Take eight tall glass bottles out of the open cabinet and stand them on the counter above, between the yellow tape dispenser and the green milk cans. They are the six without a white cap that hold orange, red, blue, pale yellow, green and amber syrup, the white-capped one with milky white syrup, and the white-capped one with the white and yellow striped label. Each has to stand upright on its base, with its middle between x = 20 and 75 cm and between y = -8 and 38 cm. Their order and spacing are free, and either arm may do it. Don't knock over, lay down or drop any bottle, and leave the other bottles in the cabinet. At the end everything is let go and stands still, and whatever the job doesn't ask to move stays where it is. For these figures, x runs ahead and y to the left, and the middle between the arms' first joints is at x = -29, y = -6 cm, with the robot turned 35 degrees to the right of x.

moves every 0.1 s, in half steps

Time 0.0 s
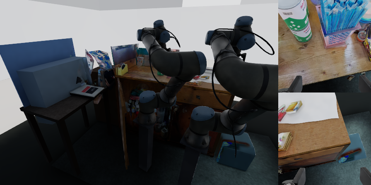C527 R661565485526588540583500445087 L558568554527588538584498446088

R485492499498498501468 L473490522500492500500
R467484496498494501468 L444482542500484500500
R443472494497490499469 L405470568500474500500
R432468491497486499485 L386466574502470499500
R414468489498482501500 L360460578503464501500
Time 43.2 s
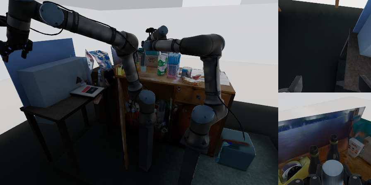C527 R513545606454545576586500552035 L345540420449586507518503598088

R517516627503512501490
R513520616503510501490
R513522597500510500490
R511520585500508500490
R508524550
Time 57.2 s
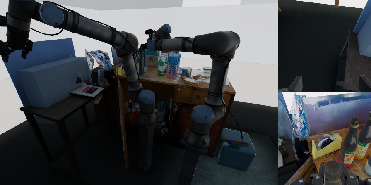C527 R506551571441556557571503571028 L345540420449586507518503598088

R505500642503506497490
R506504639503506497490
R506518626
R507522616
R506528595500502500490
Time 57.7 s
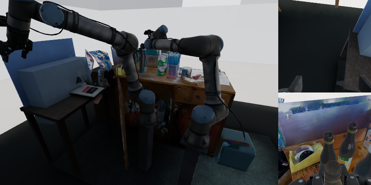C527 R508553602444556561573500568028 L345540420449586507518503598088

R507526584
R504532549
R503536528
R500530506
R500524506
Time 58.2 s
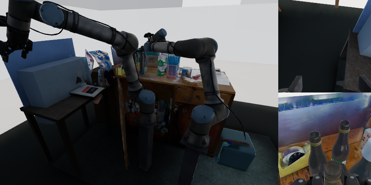C527 R508559611444556561574500568028 L345540420449586507518503598088

R501512504
R501508504
hold
hold
hold
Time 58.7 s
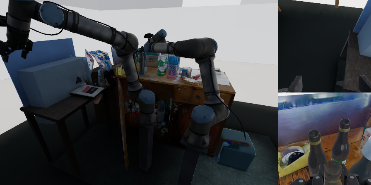C527 R508561611444556561574500568028 L345540420449586507518503598088

hold
R500502500500502500521
R500502500500502500521
R502502499498502501521
R499498496498500501515
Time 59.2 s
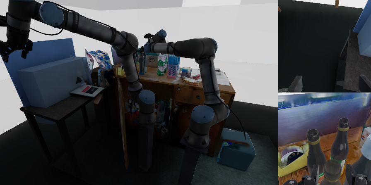C527 R508561611445557561574500567048 L345540420449586507518503598088

R515506480
R533512466
R552526441499502498500
R559530430
R549548412497504499500
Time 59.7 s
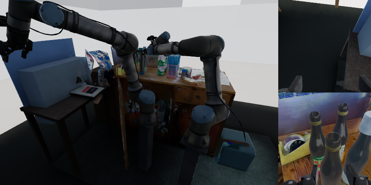C527 R517567601446558561575500566049 L345540420449586507518503598088

R537560403496504499500
R522580396494506500500
R520586394494504502500
R515594394495504504500
R515594394495504504500
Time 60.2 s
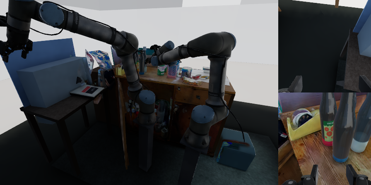C527 R522585578447560560577504564049 L345540420449586507518503598088

R513596394495506504496
R516596396495506504500
R516598398495504504500
R519598399494504502500
R520604403492504503500
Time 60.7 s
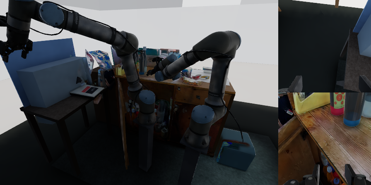C527 R525605557448561560579508561045 L345540420449586507518503598088

R522606408492504503500
R527616422495506504500
R532624432494506502500
R534630444494506502500
R532634451492506501500
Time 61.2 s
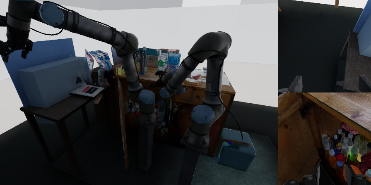C527 R532634539449563559581512557045 L345540420449586507518503598088

R525638462492508501500
R521642470492508501500
R516636486492508501500
R515630495494508500500
R517610520494506500500
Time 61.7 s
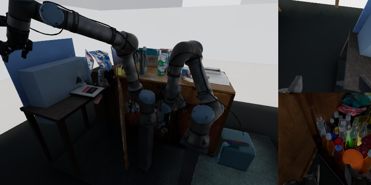C527 R537664534452566558584516551045 L345540420449586507518503598088

R522598539494506500500
R522582577492506501500
R520578597492506501500
R508568620491508499500
R497566623492510496500
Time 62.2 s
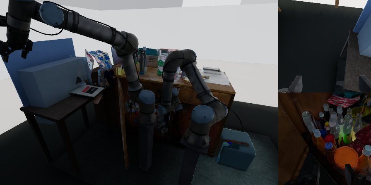C527 R540682554455569557587519546045 L345540420449586507518503598088

R481564627496514493500
R474566625497516492500
R467568621499518492500
R460568621499518492500
R459570617501518491500
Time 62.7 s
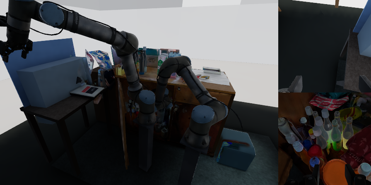C527 R533697582467572561593514534045 L345540420449586507518503598088

R457570618501518491500
R456572616501518491500
R455572616501520491500
R456570614502520493500
R455570612502520493500
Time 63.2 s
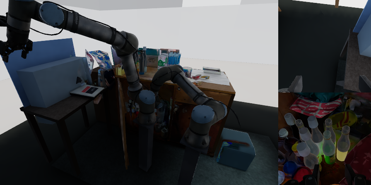C527 R523712608481573566598507520045 L345540420449586507518503598088

R459566604502518493500
R460562596501516491500
R467552578502514493500
R470546569502512493500
R477536550503510495500
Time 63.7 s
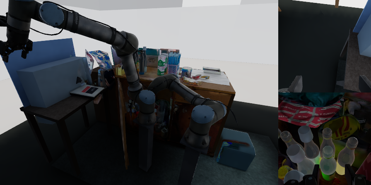C527 R516723627492573568600502510045 L345540420449586507518503598088

R480530540503508495500
R487518519
R494510508
hold
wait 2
R499512509
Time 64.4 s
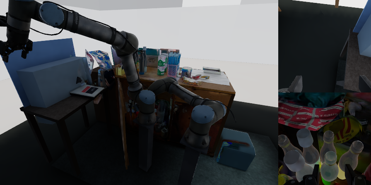C527 R514727632496572569600500506045 L345540420449586507518503598088

R498522520
R497536535
R501544542
R501544542
R502540537
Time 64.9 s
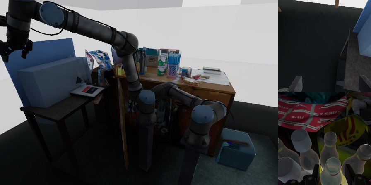C527 R513735639496572569600500506045 L345540420449586507518503598088

R501528527
R502520518
R503510509500500500460
R502506506500500500460
R503502503500500500460
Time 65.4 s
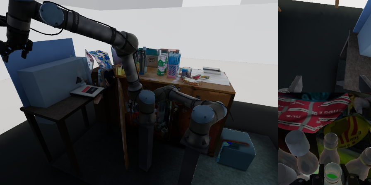C527 R513738642496572569600500506029 L345540420449586507518503598088

R503502501498500501471
R503502501498500501472
R502502499500500500472
hold
hold
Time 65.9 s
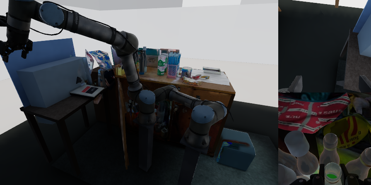C527 R513739643496572569600500506028 L345540420449586507518503598088

hold
hold
R498482494
R495464491
R492434482
R487406481504498501490
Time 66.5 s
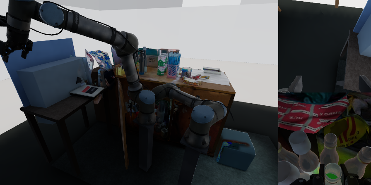C527 R513733640496573569600499507028 L345540420449586507518503598088

R497384467504494501490
R508374461504488501490
R521366451507484502490
R527362449511480503490
R528372432516480505490
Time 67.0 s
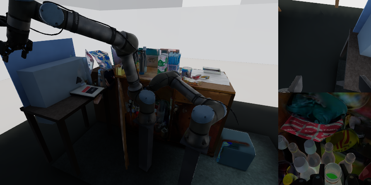C527 R516708628488570571598499517028 L345540420449586507518503598088

R521382419517480507490
R517400399518482511490
R516410389518480511490
R524424382513482508490
R530430382508482506490
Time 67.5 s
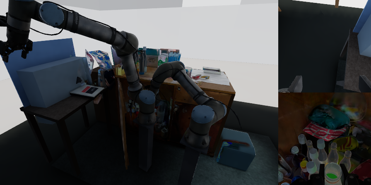C527 R521691607475561575595502531028 L345540420449586507518503598088

R545450382499484503490
R555466380493484498490
R568482382488484496490
R573488385488484496490
R571490385491484497490
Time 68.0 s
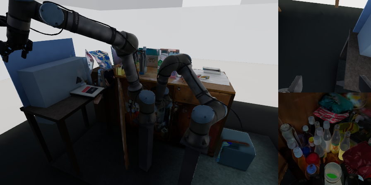C527 R536686577466567566590502544028 L345540420449586507518503598088

R568490382491484497490
R554480377493488498490
R542476372496490499490
R516462377499494498490
R501458384
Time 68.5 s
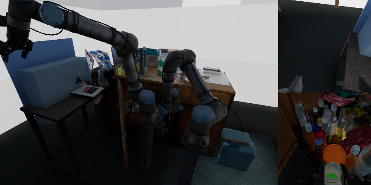C527 R546682548463571559586503551028 L345540420449586507518503598088

R484440408501498497490
R479430425501498497490
R475402456
R475388470502498499490
R477366495
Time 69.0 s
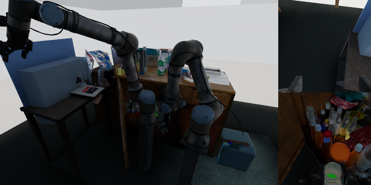C527 R541664534463572559585500552028 L345540420449586507518503598088

R475360502502498499490
R473352515
R469354521503498501490
R468356525
R466356526501496504490
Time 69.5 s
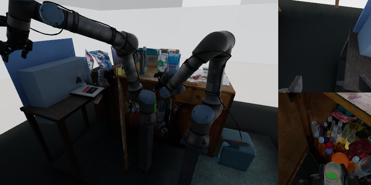C527 R536634537463572558584500554028 L345540420449586507518503598088

R468354523
R468354525
R472354524
R470354525
R471352520501498502490
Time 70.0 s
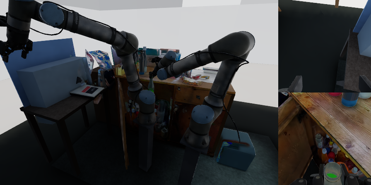C527 R529603543462573557584500555028 L345540420449586507518503598088

R471352520
R473352520499498503490
R476354523
R475356527497500503490
R479356530
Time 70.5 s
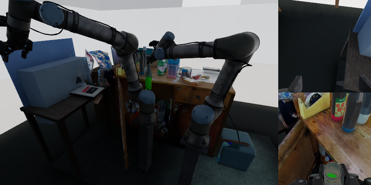C527 R523572547461573556583502556028 L345540420449586507518503598088

R484370541
R489386548499502504490
R499416572501502502490
R503432585503502501490
R515460613506504498490
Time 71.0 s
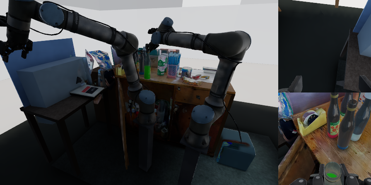C527 R522552562461573556584503555028 L345540420449586507518503598088

R517472627506504498490
R523492638506504498490
R522498634
R522512621503504501490
R520514611
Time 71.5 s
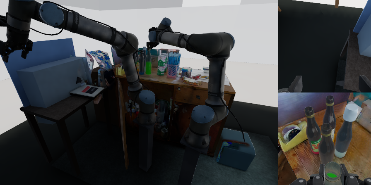C527 R526552588463573558585500553028 L345540420449586507518503598088

R518520591
R515514582
R508522548
R504526524
R501524504502502499490
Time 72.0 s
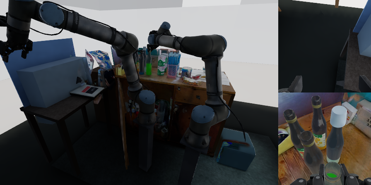C527 R528560603464573558585501552028 L345540420449586507518503598088

R504514505
R501504504
hold
hold
hold
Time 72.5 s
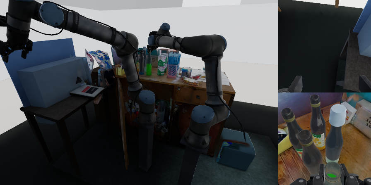C527 R528560604464572559586500551028 L345540420449586507518503598088

hold
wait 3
R502504499500500500517
R502504499500500500517
R502502499500500500517
R502498499500500500512
